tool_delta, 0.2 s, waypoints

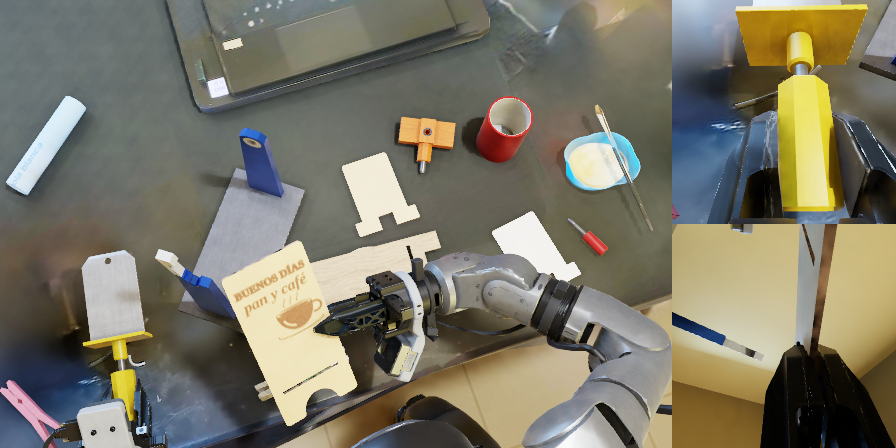R -15 789 139, -91 -26 -33, 41 -74 -54, 3. L -251 927 86, -17 45 87, 98 -1 19, 26. Camera 979, 0 95 30, 100 0 0

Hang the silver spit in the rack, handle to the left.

R500500500500500500497 L508499500499503501474
